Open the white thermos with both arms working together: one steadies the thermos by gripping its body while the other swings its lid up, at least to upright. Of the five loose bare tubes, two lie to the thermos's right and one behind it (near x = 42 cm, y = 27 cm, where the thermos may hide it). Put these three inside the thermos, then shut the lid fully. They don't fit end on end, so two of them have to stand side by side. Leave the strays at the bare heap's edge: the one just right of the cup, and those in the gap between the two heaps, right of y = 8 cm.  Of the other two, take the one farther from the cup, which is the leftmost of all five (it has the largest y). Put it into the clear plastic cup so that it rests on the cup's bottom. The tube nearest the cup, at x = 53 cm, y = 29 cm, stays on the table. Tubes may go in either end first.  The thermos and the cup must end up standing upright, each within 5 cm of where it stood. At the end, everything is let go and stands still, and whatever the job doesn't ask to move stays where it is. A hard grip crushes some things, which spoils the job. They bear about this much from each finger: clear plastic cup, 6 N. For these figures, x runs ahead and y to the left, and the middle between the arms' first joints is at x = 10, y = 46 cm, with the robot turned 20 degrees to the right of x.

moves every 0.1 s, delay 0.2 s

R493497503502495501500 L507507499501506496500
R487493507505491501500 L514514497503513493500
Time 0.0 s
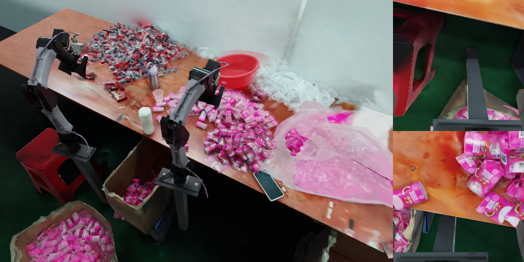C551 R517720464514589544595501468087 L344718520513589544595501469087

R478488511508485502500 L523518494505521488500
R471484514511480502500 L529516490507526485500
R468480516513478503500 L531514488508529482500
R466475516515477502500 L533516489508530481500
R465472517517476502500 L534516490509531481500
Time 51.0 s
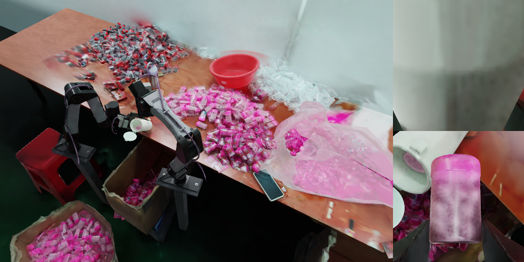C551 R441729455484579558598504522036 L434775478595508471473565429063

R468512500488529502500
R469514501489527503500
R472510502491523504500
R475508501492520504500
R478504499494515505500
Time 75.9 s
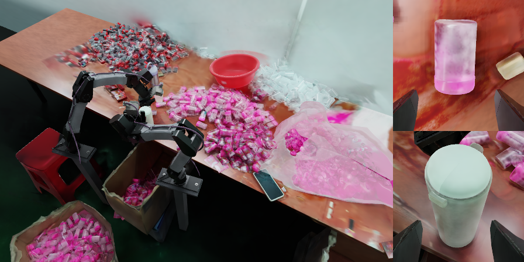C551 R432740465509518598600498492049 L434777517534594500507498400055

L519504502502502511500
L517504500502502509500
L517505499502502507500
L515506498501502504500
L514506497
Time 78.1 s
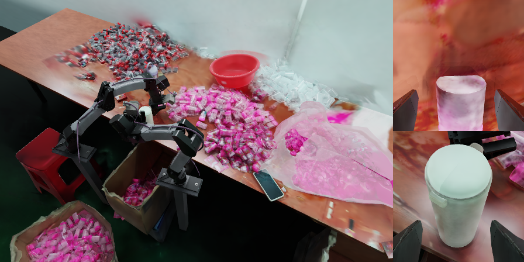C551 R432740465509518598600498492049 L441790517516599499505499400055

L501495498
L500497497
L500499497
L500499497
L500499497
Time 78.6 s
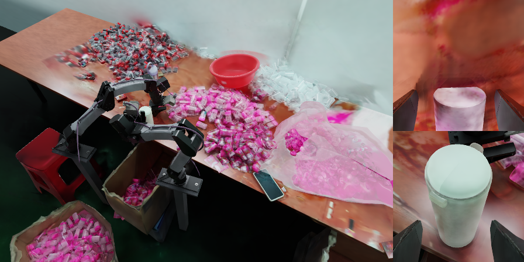C551 R432740465509518598600498492049 L441791518517599500506499400055

L500499497
L500499497
L500499497
L500499497
L500499497
L500499497
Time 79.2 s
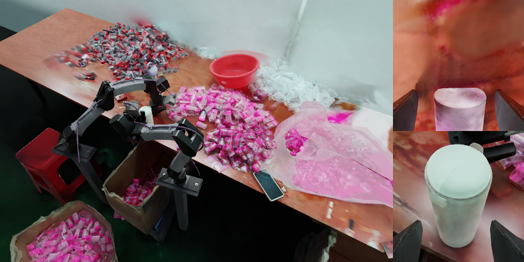C551 R432740465509518598600498492049 L441791518517599501506500400055

L500499497
L500499497500501500494
L500499497500501500494
L500499497500501500488
L499499499500500500488
L499499500500500500488
L498499501500500500488
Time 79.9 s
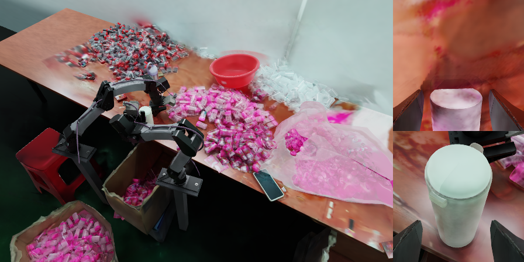C551 R432740465509518598600498492049 L442791517518598501505500400039

L498499501500500500488
L498499501500500500488
L498499501500500501494
L498499501500500501494
L498483502502500497494
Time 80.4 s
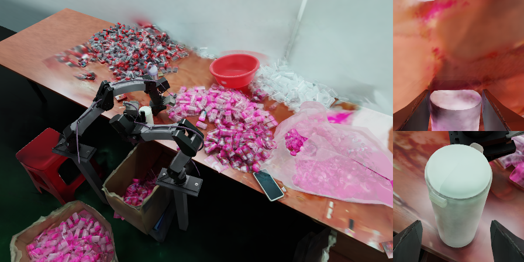C551 R432740465509518598600498492049 L442791517518598501505500400036

L499468502504500493504
L493451506504500486500
L492434512505501478500
L486423517504501471500
L481422521502501468500
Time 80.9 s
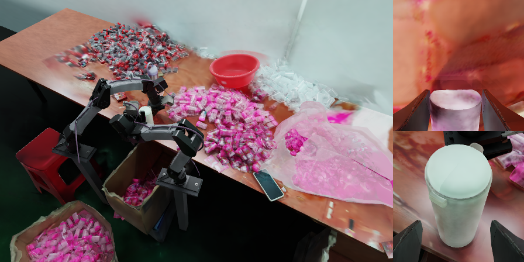C551 R432740465509518598600498492049 L439781517529596504505502400036

L478430519500502468500
L480439515499504468500
L485448513498505467500
L488452513498506467500
L491458514498507467500
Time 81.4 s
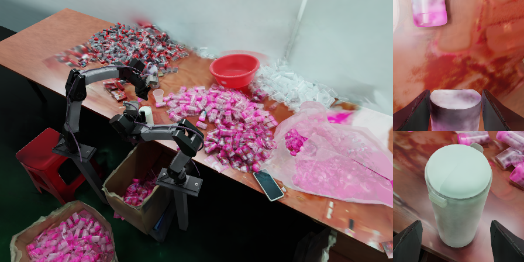C551 R432740465509518598600498492049 L429759528565575509509504400036

L493462515498507467500
L497469514498507468500
L498475513497507469500
L499479509495507473500
L498483507494506476500
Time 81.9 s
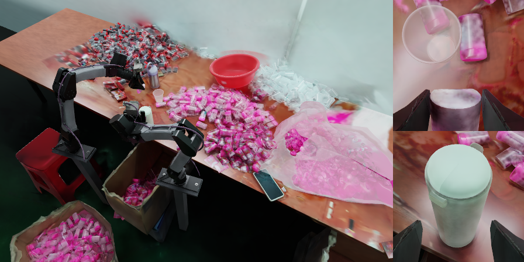C551 R432740465509518598600498492049 L427750539589545509507506400036

L499487506493506479500
L498496505491505483500
L497505504489505488500
L496510504488504491500
L497510502490503495500
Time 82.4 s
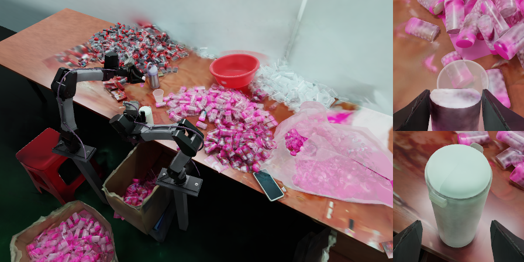C551 R432740465509518598600498492049 L428743544599515506504508400036

L497508500491502498500
L498506500493502499500
L498505502496502499500
L498506503497501500500
L498506504497501500500
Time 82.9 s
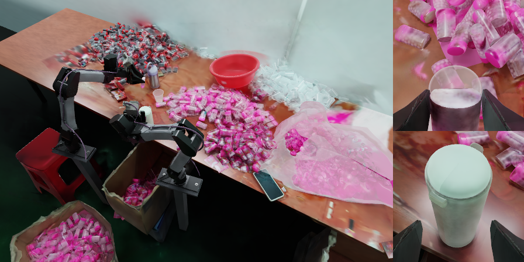C551 R432740465509518598600498492049 L427744544599512503503502400036

L498504504
L499500503
L500496502
L501495501
L501495502
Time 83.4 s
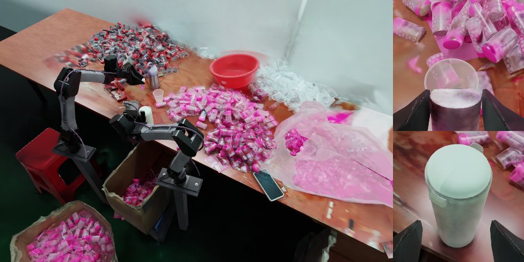C551 R432740465509518598600498492049 L427746544599512502502498400036

L501495502
L501495502
L501496502
L500497502
L500498501
hold
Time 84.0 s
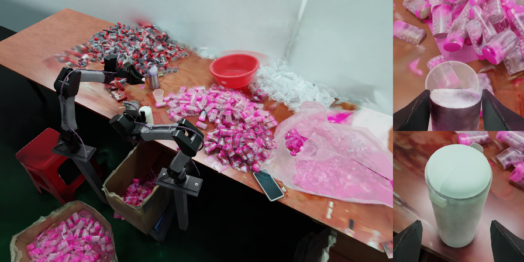C551 R432740465509518598600498492049 L427745545599512502502499400036

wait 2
L513499500502500498500
L527498500503500496500
L536500500503499496500
L543504496501499497500
L541507496500499497500
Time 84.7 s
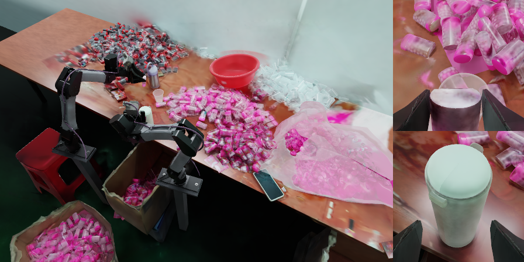C551 R432740465509518598600498492049 L431743546600507502501505400036

L538507499501498496500
L531510500500497497500
L527512500499497498500
L519509499499497499500
L512505499
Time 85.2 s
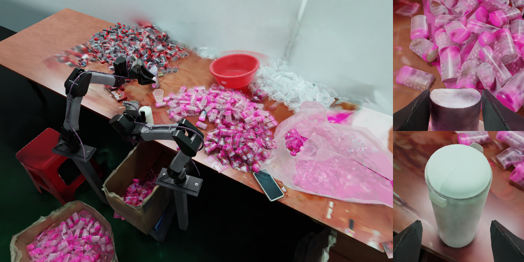C551 R432740465509518598600498492049 L445746546600501501500509400036

L508502498
L507501498
L507501497
L505501497
L503501499
